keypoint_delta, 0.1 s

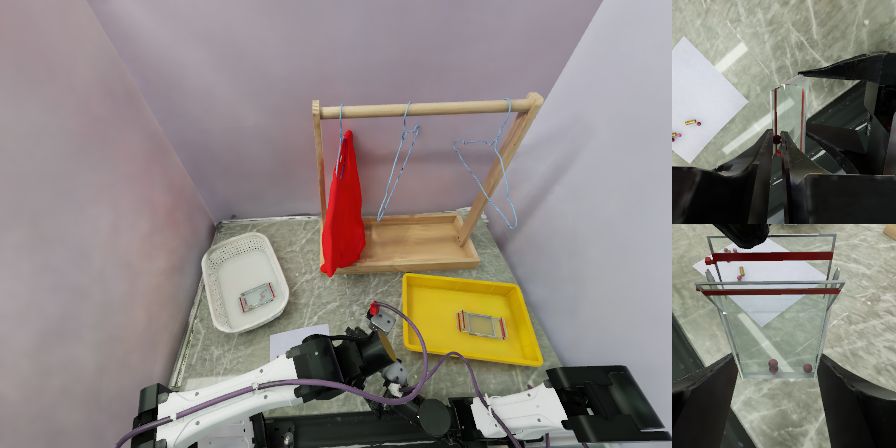R 56 784 163, -79 19 58, 59 -2 81, 66. L 26 690 175, 30 84 45, 81 2 -59, 6. Camera 893, -2 75 66, 100 3 0

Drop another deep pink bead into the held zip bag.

R500500500507500510493500490 L508492500500496506509497499
